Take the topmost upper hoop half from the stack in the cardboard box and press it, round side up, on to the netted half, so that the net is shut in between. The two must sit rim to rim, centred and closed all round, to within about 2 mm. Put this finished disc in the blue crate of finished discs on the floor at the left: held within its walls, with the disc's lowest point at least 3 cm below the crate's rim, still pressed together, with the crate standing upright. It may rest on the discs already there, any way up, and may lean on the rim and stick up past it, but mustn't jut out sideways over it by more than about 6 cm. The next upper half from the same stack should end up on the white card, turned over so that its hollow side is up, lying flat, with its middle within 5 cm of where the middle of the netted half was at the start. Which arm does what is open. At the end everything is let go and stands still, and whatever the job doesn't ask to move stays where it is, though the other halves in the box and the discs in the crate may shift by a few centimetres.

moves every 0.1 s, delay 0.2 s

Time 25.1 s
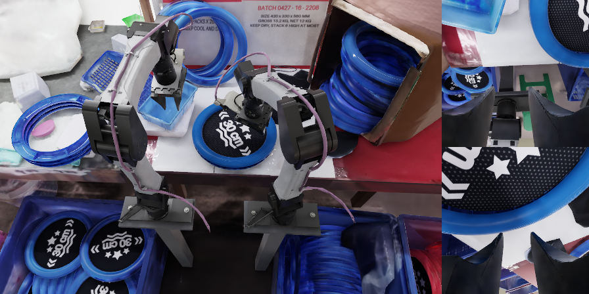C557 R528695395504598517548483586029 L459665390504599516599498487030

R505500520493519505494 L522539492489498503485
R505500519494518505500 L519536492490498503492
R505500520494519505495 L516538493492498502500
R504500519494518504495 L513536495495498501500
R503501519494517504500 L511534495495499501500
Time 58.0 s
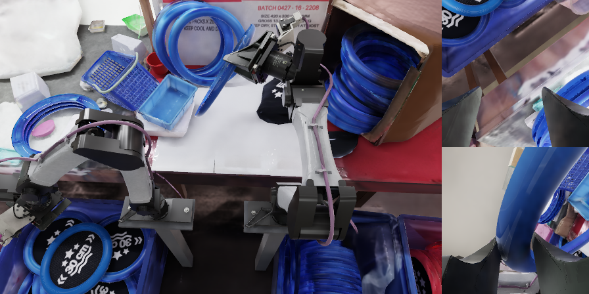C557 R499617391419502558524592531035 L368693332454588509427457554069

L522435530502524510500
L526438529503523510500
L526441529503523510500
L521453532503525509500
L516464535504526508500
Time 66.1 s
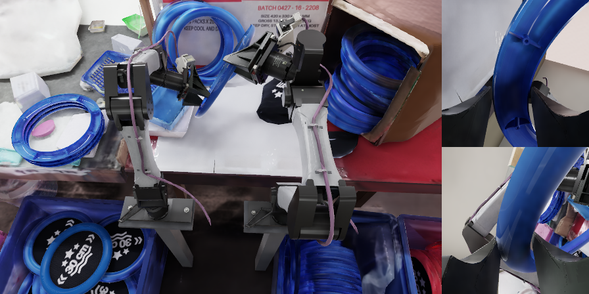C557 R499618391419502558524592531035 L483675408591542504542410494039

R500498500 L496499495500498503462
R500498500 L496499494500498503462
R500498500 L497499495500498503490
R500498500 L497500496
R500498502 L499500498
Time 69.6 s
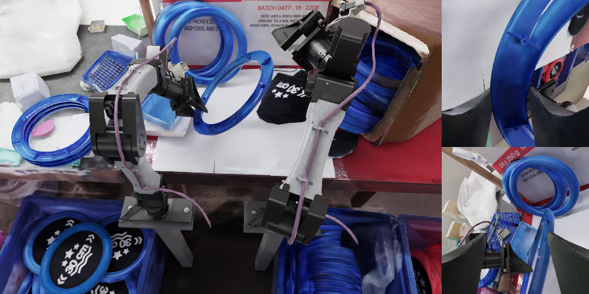C557 R538610403474508596568572513072 L477679396561575525577437501039

R515502501498509500500 L483527490501482528490
R504504499498503503500 L482529491502481528490
R500504498498500505500 L483530491503480528490
R497504498498499506500 L483531491504480528490
R496504498497498506500 L482531492505480528490
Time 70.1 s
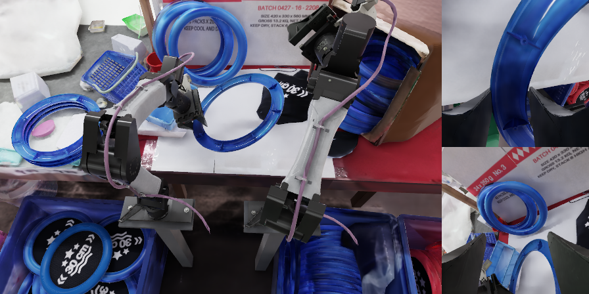C557 R546609405489508599576565503072 L476688388533589532592462511039

R495503498498498506500 L482529495506480527490
R495501498499498505500 L482526498507481524490
R496500499499499504500 L483520503507483520490
R497501499 L484519506506487515490
R497500499 L486518507505490511490
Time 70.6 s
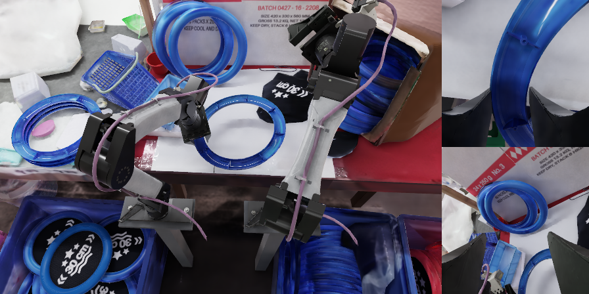C557 R546609405489510599573568501072 L475698382504593536596487523039

R498500499 L488518505504492509490
L489516504503494508490
L490515504502495508490
L491514504502495507490
L491514504502496507490
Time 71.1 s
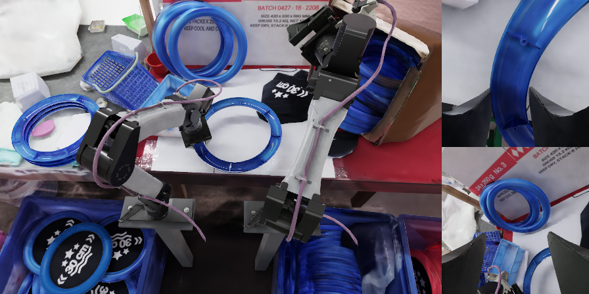C557 R545610404488511599572569501072 L474703383498592539596490528039

L491513503502496507490
L491511503502496507490
L491508503502496507490
L492506504502496507490
L492506504502497506490
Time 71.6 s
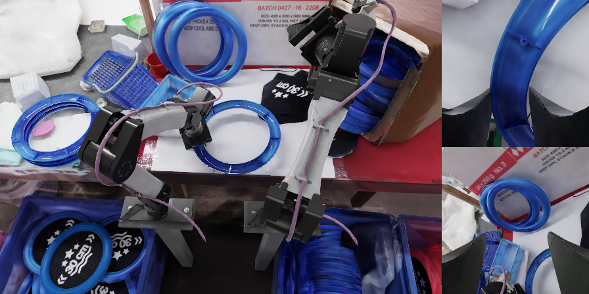C557 R545610404488511599572570501072 L474706383497592538595491529039

L492505504502497506490
L492505504502497506490
L492504503502497506490
L494503503502498504490
L496501503502498503490
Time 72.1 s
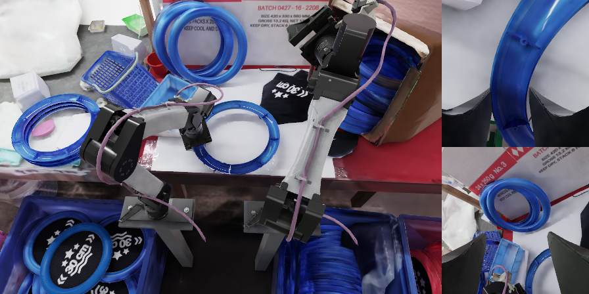C557 R545610404488511599572570501072 L473707383494592539595494530039

L498500501
hold
hold
hold
hold
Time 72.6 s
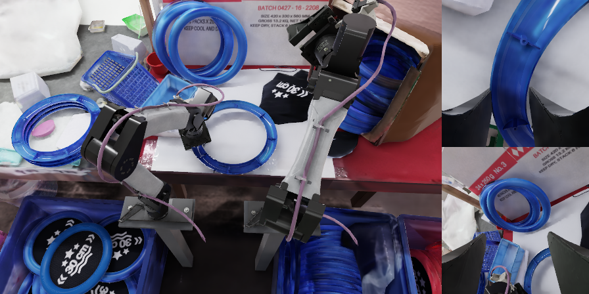C557 R545610404488511599572569501072 L472707384490591540595496532039

L501505500498500499490
L501510500497500499490
L501515500496499499490
L500516499496499499490
L500513498497499498490
L501509498498499498490
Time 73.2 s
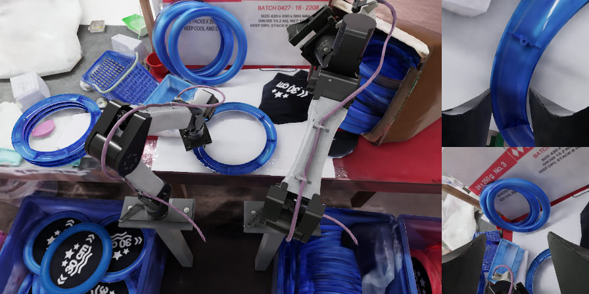C557 R545610404488511599572569501072 L472711384489592538595498532039

L501504499
L501503499
L500503500498499498522
L500503500498499498522
L501503500498499498519
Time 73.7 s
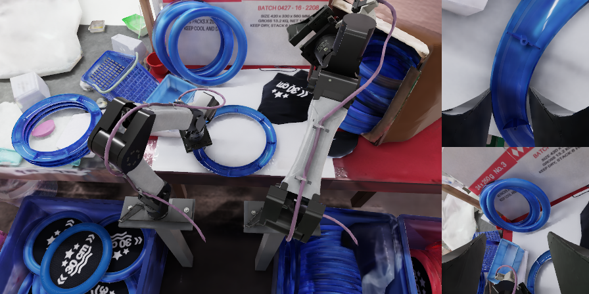C557 R545610404488511599572569501072 L472712384489592538595498532040

L498504497
L498504497
L498504497
L498504497
L498493497
L498483497
L499471500
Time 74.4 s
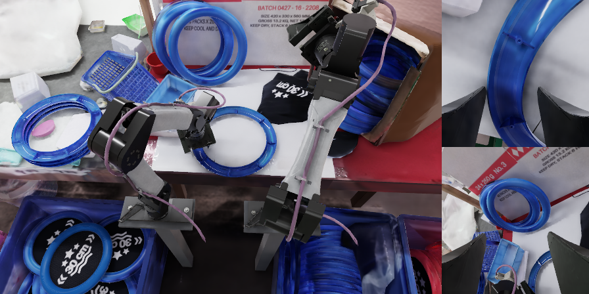C557 R545610404488511599572569501072 L473712384491592538595497532059

L504459509504499496500
L503444512507499495509
L499436508507499495509
L496432505507500495512
L494431504508500495507
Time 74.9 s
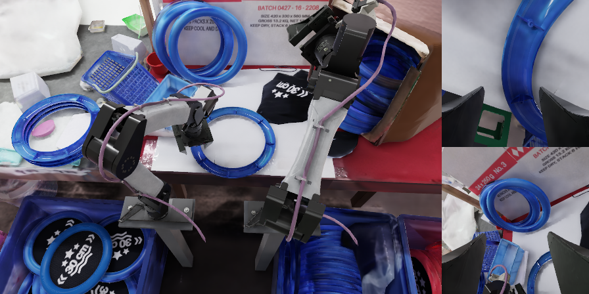C557 R545610404488511599572569501072 L469700379487594530594503533067

L498450506507501495500
L501470508507502496500
L502485506504502497500
L501488504503502498500
L501488505503501498500
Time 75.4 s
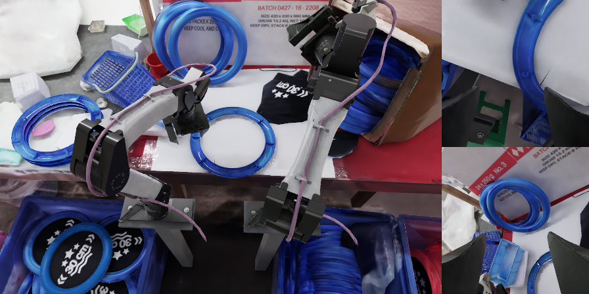C557 R545610404488511599572569501072 L468686379488593534594499534074

L501488505503501498500
L502489505504501498500
L501492503503501498500
L501495501
L501498501
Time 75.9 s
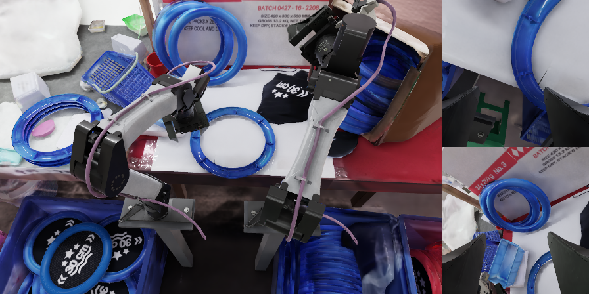C557 R545610404488511599572569501072 L468683379490593536594497533074

hold
hold
hold
hold
hold
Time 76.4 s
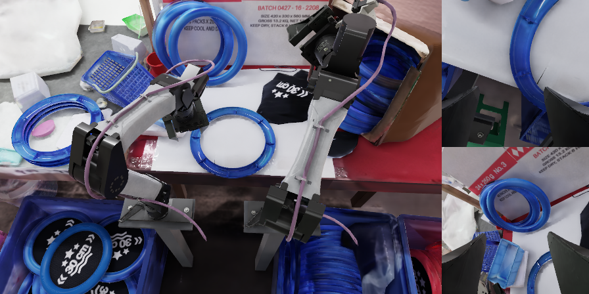C557 R545610404488511599572569501072 L468683380491593537595497532074

hold
hold
hold
hold
hold
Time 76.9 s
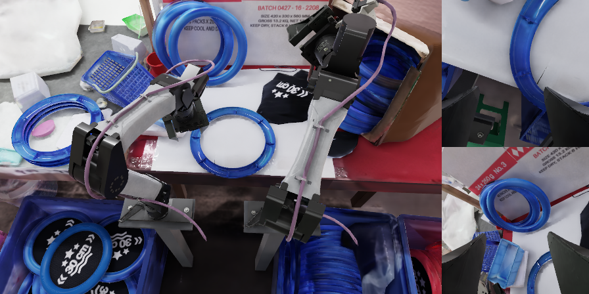C557 R545610404488511599572569501072 L468683380491593537595497532074

hold
hold
hold
hold
hold
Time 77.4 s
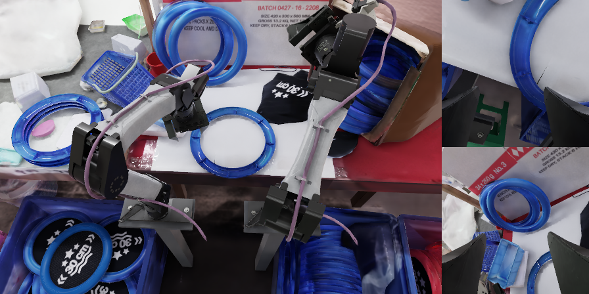C557 R545610404488511599572569501072 L468683380491593537595497532074

done
